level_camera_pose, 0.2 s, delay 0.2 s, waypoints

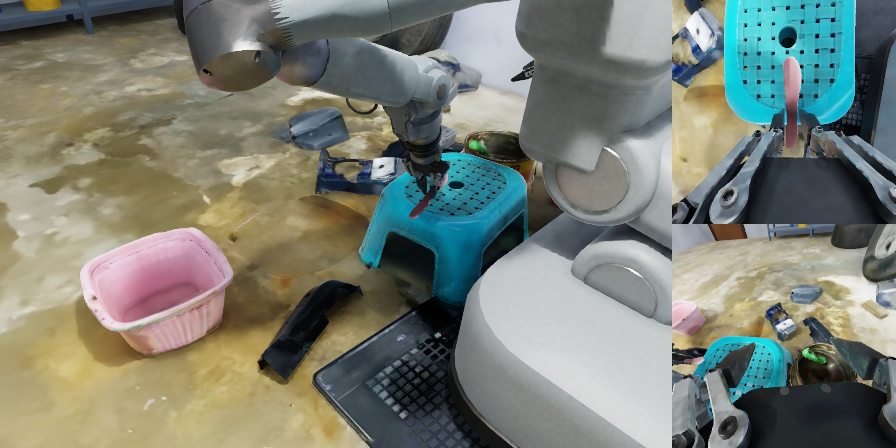R 423 390 1125, -71 57 42, 52 2 85, 101. L 197 552 867, 23 91 35, 76 6 -64, 20. Camera 778, 0 59 81, 100 0 0
R606597531429557542552502585101 L549638467523591535576506436020

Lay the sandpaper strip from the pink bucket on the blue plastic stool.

L564636472521592533576506435014
